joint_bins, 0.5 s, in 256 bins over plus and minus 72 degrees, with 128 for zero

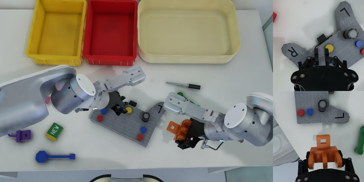R joints 111 65 -122 -124 76 51 12, 337 -159 99, 15 33 -93, 90 -43 0, 60. L joints -82 39 93 -104 -84 53 6, 434 24 78, 25 -42 -87, -86 -51 0, 13. Camera 162 5 857, 37 -3 -93, 2 -100 3

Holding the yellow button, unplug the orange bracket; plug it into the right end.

134 136 126 132 117 124 144 69 133 128 123 124 87 121 181 193
